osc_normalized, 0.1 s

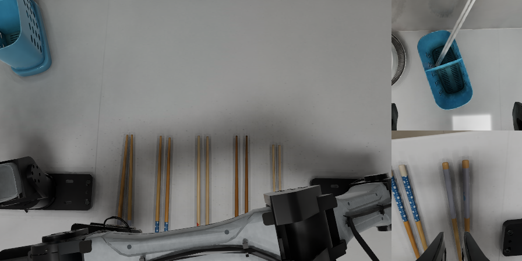R -81 141 86, 1 0 -100, 8 100 0, 17. L 278 352 294, 45 -2 -89, -2 -100 1, 98. Camera -2 6 712, 18 1 -98, 2 -100 -1

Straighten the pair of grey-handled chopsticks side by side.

[-0.007, 0.007, -0.017, 0.004, 0.000, 0.007, 0.64, 0.000, 0.000, 0.000, 0.000, 0.000, 0.000, -1.00]
